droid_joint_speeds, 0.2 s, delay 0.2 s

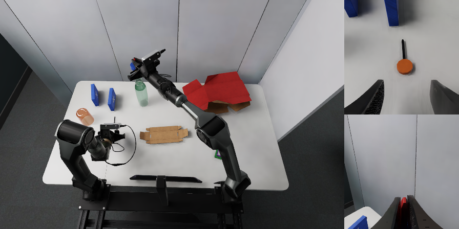R joints 41 126 -112 -10 -9 12, 503 139 350, 74 68 0, 68 -74 -3, 5. L joints -17 104 -7 -22 -55 -3, 295 291 48, 80 9 -59, 11 -99 0, 48. Camera -158 -40 978, 51 1 -86, 2 -100 0

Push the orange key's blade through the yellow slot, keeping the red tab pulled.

[0.00, 0.00, 0.00, -0.06, -0.01, 0.03, 1.00, 0.00, 0.00, 0.00, 0.00, 0.00, 0.00, 0.49]
